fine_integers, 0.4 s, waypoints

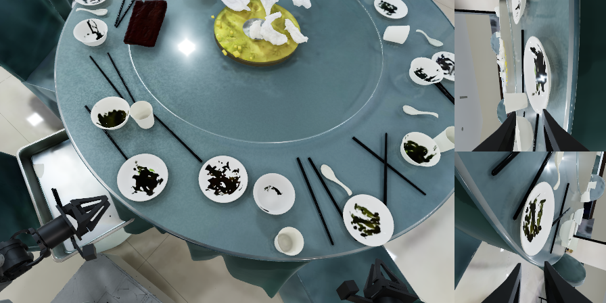R 646 -548 71, 82 27 -51, 48 15 86, 23. L 382 104 61, 94 -20 -29, -28 4 -96, 26. Camera 421 -213 737, 36 19 -91, 57 -82 5
64610,-54763,7125,13634,18704,10750,2288,38224,10414,6106,-13122,15832,-12002,2634

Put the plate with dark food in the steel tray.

65013,-54604,6647,13559,18629,10775,2442,38213,10417,6090,-13122,15838,-11997,2650
